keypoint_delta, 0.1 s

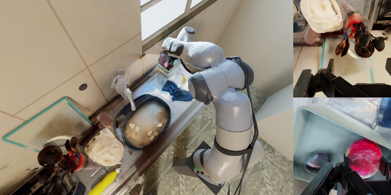R 175 887 723, -20 98 6, -32 -1 -95, 53. L -272 564 -81, -33 87 36, -73 0 -68, 88. Camera 1007, 0 90 44, 100 0 0

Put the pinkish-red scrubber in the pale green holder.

R502502499491499478507500524 L500500500497500497503500503
